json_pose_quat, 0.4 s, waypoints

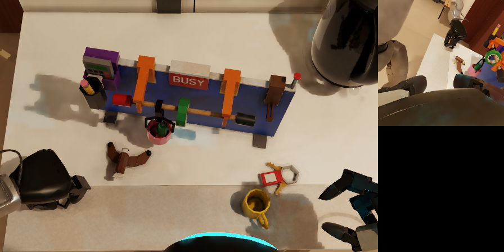R 201 -169 188, -7 94 -32, 88 21 43, 33, tips -30 63 127, -28 104 123, -56 44 54. L 215 258 23, -5 -4 -100, 48 -88 1, 21, tips 6 72 130, 3 100 133, 43 41 59. Camera 16 30 871, 40 2 -92, 10 -100 2
{"right": {"position": [0.201, -0.169, 0.188], "rotation": [0.319, -0.398, -0.710, -0.485], "gripper": 0.033, "thumb": [-0.030, 0.063, 0.127], "index": [-0.028, 0.104, 0.123], "middle": [-0.056, 0.044, 0.054]}, "left": {"position": [0.215, 0.258, 0.023], "rotation": [0.015, 0.968, 0.247, -0.030], "gripper": 0.021, "thumb": [0.006, 0.072, 0.130], "index": [0.003, 0.100, 0.133], "middle": [0.043, 0.041, 0.059]}}

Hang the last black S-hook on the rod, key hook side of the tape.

{"right": {"position": [0.201, -0.169, 0.189], "gripper": 0.031, "thumb": [-0.030, 0.062, 0.127], "index": [-0.028, 0.105, 0.123]}, "left": {"position": [0.210, 0.228, 0.067], "rotation": [0.113, 0.907, 0.363, -0.181], "gripper": 0.005}}
